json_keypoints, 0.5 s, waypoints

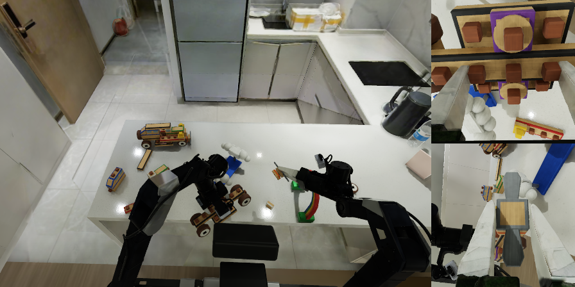R 393 -191 244, 60 74 -31, 10 -46 -88, 30. L 287 51 166, -5 -29 -96, -57 80 -21, 77. Camera -76 50 957, 64 2 -77, 4 -100 1
{"right": {"points": [321.5, -279.1, 281.8, 390.6, -179.1, 266.4, 395.6, -202.0, 222.1]}, "left": {"points": [293.2, 85.5, 281.0, 259.1, 89.8, 156.2, 314.3, 12.2, 176.4]}}

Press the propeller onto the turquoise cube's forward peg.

{"right": {"points": [328.9, -207.3, 199.7, 381.0, -101.4, 175.8, 380.6, -107.4, 156.7]}, "left": {"points": [293.1, 85.9, 280.9, 270.8, 73.3, 160.4, 302.5, 28.8, 172.2]}}
